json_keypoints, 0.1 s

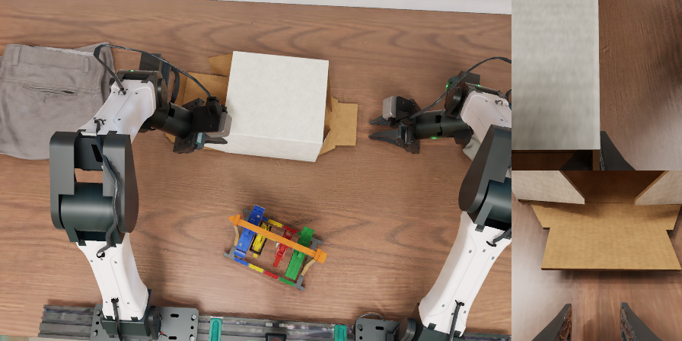R 433 -199 25, 8 82 -57, 100 -7 5, 30. L 371 132 74, -5 -73 -68, -100 6 0, 3. Camera 48 39 921, 29 2 -96, 6 -100 0
{"right": {"points": [422.9, -297.2, 92.8, 408.2, -197.2, 23.5, 457.9, -200.7, 25.9]}, "left": {"points": [376.6, 219.7, 155.9, 359.5, 132.5, 74.5, 382.5, 131.1, 74.4]}}

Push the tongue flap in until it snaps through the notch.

{"right": {"points": [417.2, -288.4, 85.3, 398.9, -189.0, 16.0, 448.4, -192.2, 16.1]}, "left": {"points": [376.6, 219.7, 156.0, 361.0, 132.4, 74.5, 380.9, 131.2, 74.4]}}
